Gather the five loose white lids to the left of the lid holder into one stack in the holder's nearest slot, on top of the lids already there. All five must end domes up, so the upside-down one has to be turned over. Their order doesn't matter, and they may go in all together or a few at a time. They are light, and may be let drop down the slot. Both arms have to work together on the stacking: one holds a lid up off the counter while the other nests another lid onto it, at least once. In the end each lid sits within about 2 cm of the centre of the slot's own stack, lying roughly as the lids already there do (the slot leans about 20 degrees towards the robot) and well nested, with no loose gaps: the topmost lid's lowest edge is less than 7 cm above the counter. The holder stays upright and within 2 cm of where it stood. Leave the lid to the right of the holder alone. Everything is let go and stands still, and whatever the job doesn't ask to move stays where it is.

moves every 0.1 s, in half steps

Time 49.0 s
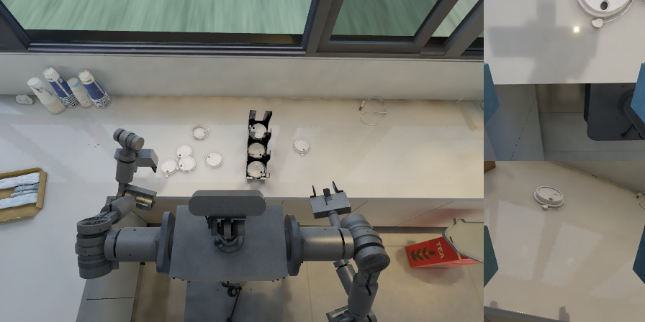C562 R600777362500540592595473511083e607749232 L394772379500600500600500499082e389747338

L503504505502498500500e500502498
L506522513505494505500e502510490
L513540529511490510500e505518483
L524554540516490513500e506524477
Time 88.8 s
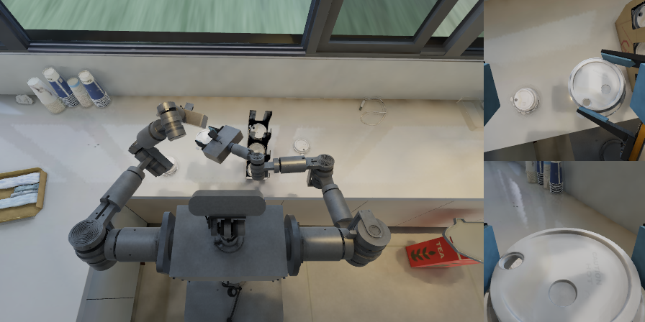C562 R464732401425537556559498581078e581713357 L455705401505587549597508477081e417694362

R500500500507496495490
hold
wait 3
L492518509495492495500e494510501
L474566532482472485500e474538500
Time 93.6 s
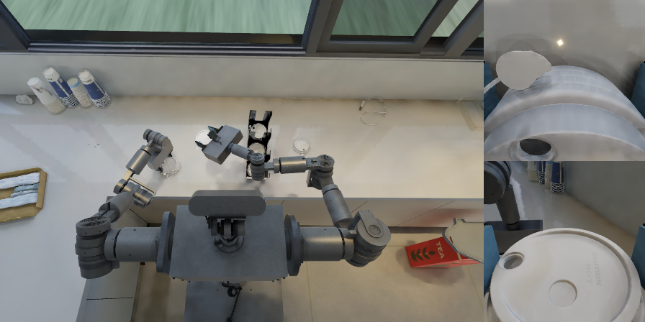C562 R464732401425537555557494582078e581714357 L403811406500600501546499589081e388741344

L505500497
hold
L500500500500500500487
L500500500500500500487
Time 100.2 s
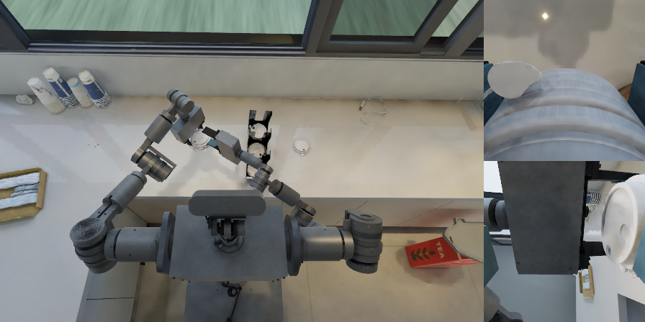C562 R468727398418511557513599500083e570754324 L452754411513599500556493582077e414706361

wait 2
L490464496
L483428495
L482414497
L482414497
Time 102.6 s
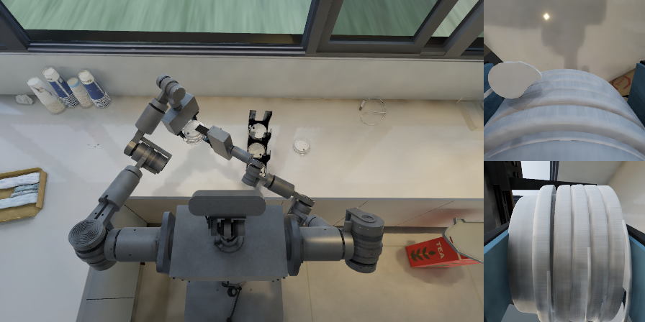C562 R460728404419510557512599500049e568747331 L448736409513599499556493582077e412696363

R500502500500500500493
R500500500500500500495
R500500500500500500495
R500500500500500500495
R500500500500500498506
hold
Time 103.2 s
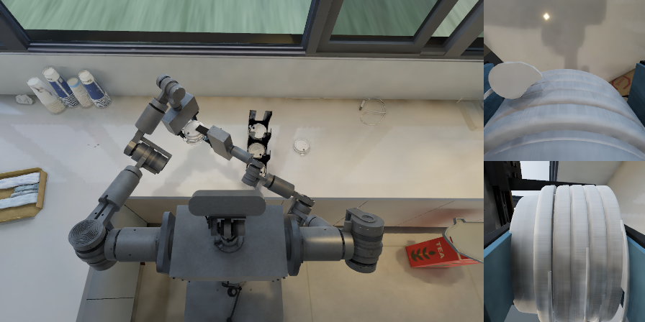C562 R460728404419510557512599500047e568747331 L448736409513599499556493582077e412696363

hold
hold
L500500500500500500514
L500500500500500500506
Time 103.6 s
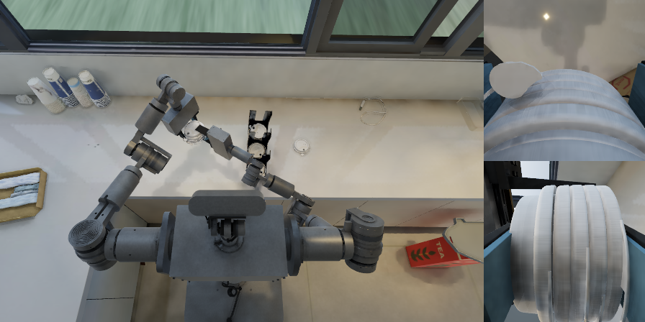C562 R460728404419510557513599500047e568747331 L448736409513599499556493582080e412696363

hold
hold
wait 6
R521482485
R539466472
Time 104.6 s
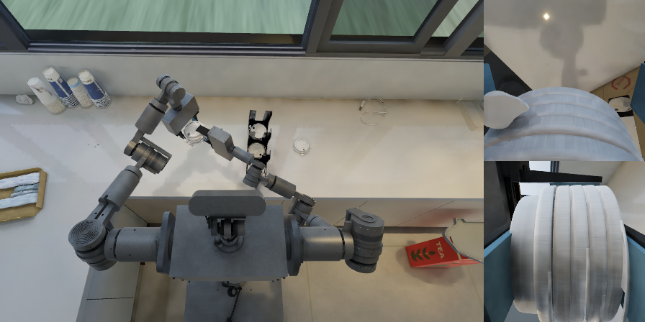C562 R462726401418510557513599500047e571747332 L448736409513599499556493582082e412696363

R558452467509488508500
R572446468518476515500e627492540
R580452471518474513500e637478541
R584452471520474512500
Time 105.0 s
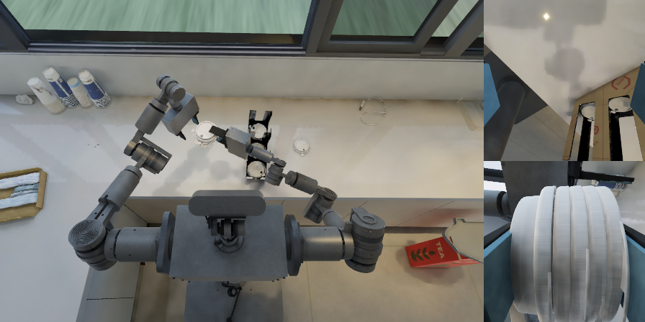C562 R477714393409496542501599512047e594745338 L448736409513599499556493582082e412696363

R582448471520474513500
R582450471520476513500
R582448471520476513500
R582450471520474513500
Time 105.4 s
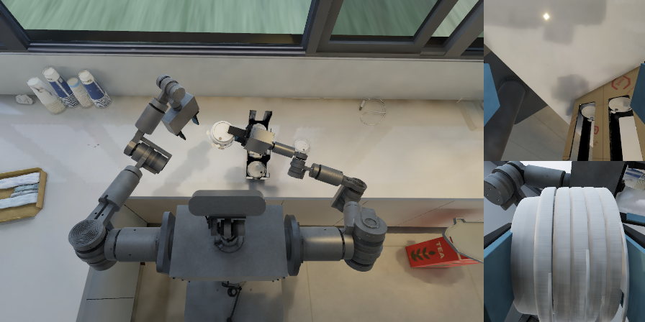C562 R491703387405481524487596524047e616734342 L448736409513599499556493582082e412696363

R549474488511486506500
R514498502
hold
hold
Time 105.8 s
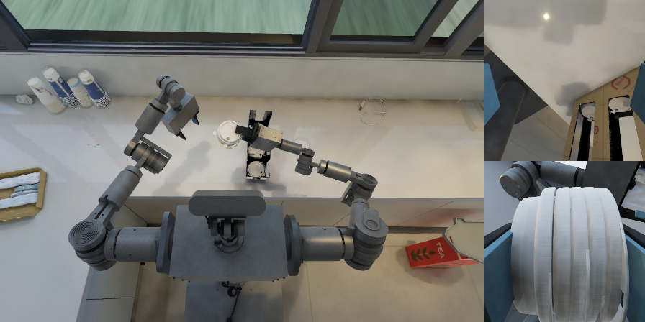C562 R498700385404478517484595528047e624728343 L448736409513599499556493582082e412696363

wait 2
R516528503502502498500e514508488
R557596499508506491500e550520456
R604670487509510481500e588524421
R629698467506512477500e602516401
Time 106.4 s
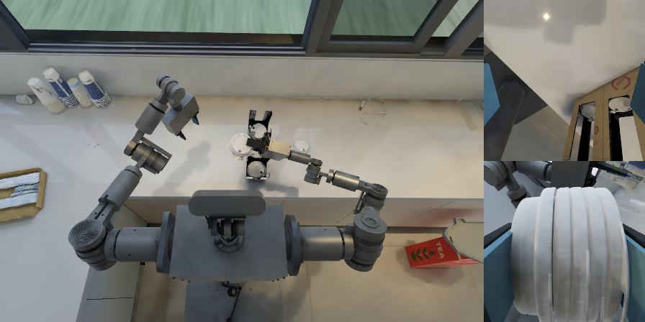C562 R512724382403485520493594534047e634730333 L448736409513599499556493582082e412696363

R624676450504508478500e589504403
R588618456500504486500e558498433
R537548484499504494500e523496473
R507508495
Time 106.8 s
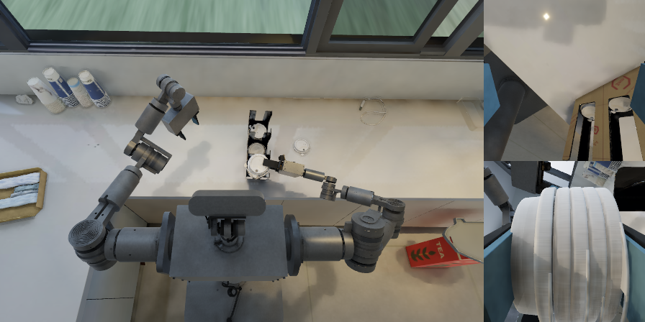C562 R527745375403494523502594535047e646731321 L448736409513599499556493582082e412696363

hold
hold
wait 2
R499512506e495502503
R497542520496502497500e484510510
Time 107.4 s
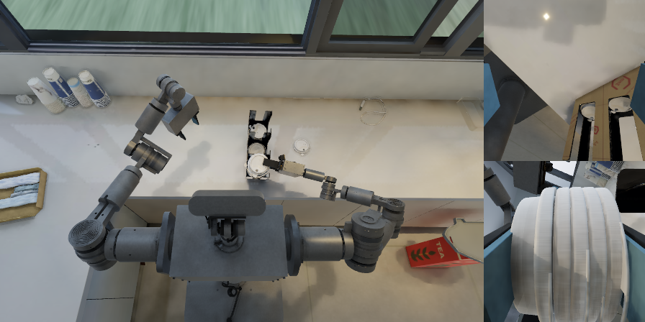C562 R527747376403494524502594535047e645731321 L448736409513599499556493582082e412696363

R496580534493506493500e473518516
R495608544491508490500e462526522
R495620544492508488500e452530522
R495626542494510487500e448532522
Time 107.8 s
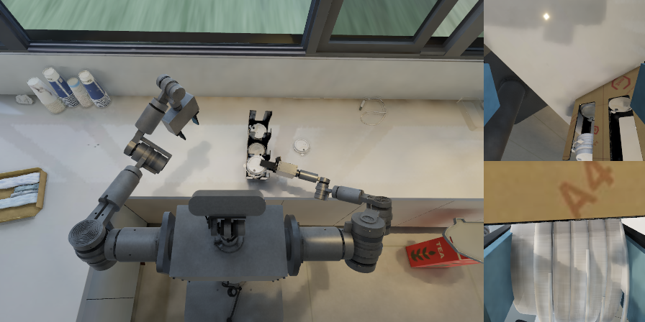C562 R527766385404501529510595530047e638736325 L448736409513599499556493582082e412696363

R498618536498508488500e446530519
R499600530500506488500e451526516
R500574522502506488500e462518512
R498544512501504492500e477510506
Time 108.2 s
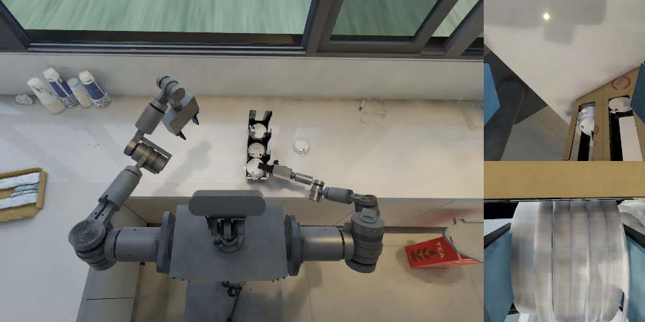C562 R527788392407510535521593529047e628741329 L448736409513599499556493582082e412696363

R497516504e489504502
hold
hold
hold
hold
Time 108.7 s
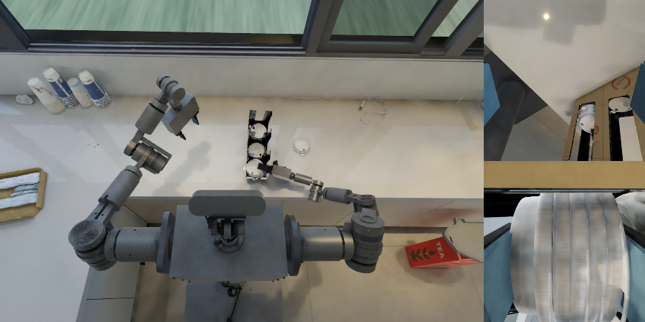C562 R527790392407511535522593529047e627742329 L448736409513599499556493582082e412696363

R500494498500500502514
R498490498500500500514
R498494498500500500506
hold
